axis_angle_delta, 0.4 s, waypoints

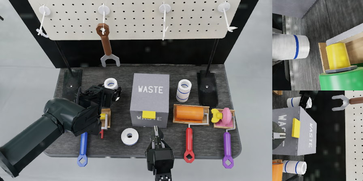R 428 -25 133, 98 9 -17, 9 -100 -1, 0. L 629 144 85, 74 -22 -64, 29 96 1, 50. Camera 145 -1 865, 52 5 -85, 1 -100 -5

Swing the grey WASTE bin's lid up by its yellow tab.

right position: 0.4 2.2 -1.7; rotation: -0.35 0.56 -0.75 3.4
left position: -0.2 -0.1 -2.0; rotation: 0.29 0.96 -0.02 0.5; gripper: 0.8
